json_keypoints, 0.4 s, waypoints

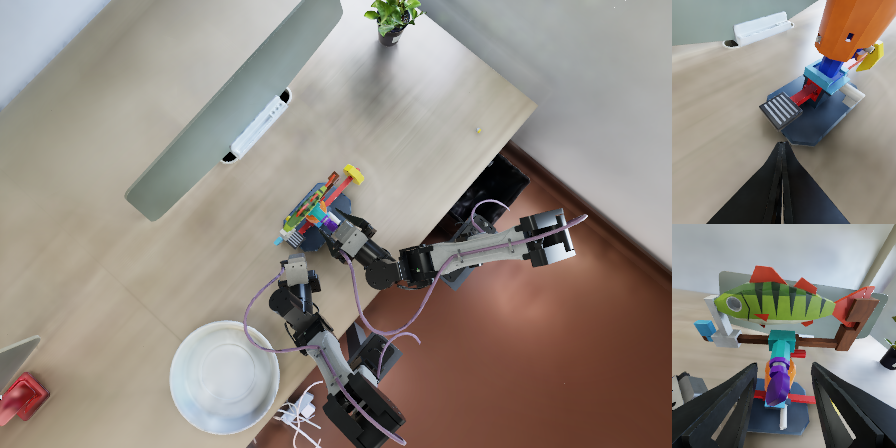R 312 -14 254, 98 0 -18, 2 -99 14, 55. L 326 110 76, 61 -54 -58, -64 -77 3, 0. Camera 240 50 1176, 7 -7 -100, -75 -66 0
{"right": {"points": [193.8, -13.5, 276.3, 310.9, 22.7, 248.9, 312.6, -51.0, 259.7]}, "left": {"points": [252.3, 174.5, 145.4, 319.6, 102.5, 76.2, 332.4, 117.8, 75.6]}}

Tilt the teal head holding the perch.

{"right": {"points": [195.2, -5.6, 269.7, 314.5, 26.2, 246.8, 313.0, -47.2, 256.8]}, "left": {"points": [274.5, 169.8, 150.1, 340.6, 89.5, 89.5, 354.8, 103.6, 89.4]}}
